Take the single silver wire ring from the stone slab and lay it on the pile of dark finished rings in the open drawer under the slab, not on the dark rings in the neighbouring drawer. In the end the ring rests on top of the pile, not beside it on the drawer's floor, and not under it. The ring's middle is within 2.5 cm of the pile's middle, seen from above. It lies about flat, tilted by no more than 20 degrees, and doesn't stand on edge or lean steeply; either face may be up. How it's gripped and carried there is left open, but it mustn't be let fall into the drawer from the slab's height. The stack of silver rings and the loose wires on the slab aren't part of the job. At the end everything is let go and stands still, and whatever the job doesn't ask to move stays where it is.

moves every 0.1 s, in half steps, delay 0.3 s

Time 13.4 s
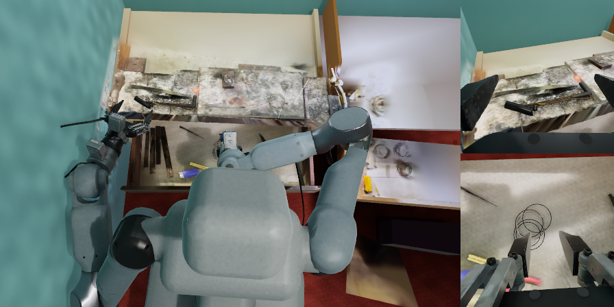C572 R507801351499588548600499504034e592705333 L434740371532523592595496468102e412752216

hold
hold
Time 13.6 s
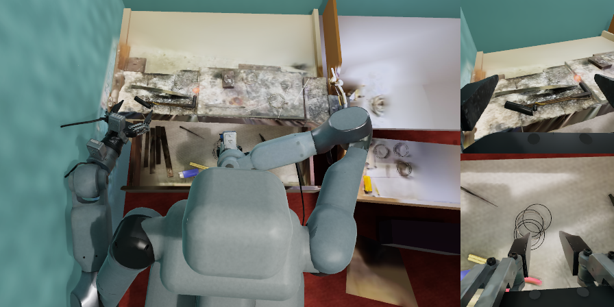C572 R507801351499588548600499504034e592705333 L434740371532523592595496468102e412752216

hold
hold
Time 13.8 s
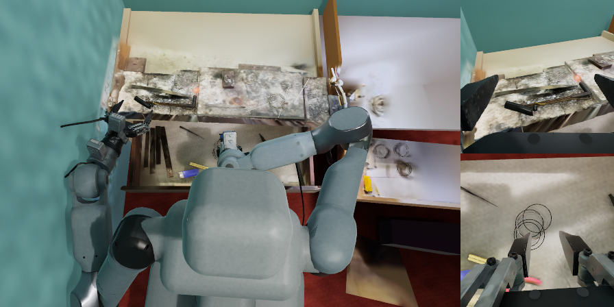C572 R507801351499588548600499504034e592705333 L434740371532523592595496468102e412752216

hold
hold
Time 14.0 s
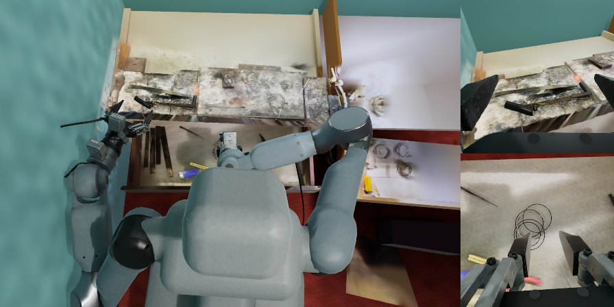C572 R507801351499588548600499504034e592705333 L434740371532523592595496468102e412752216

hold
hold
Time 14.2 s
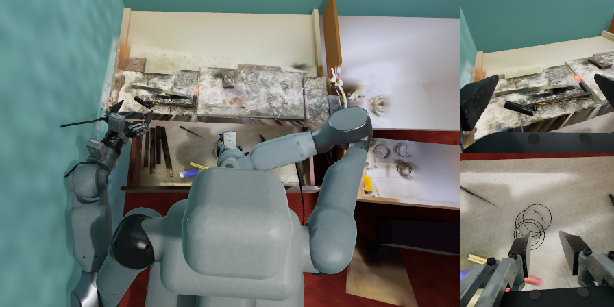C572 R507801351499588548600499504034e592705333 L434740371532523592595496468102e412752216

done
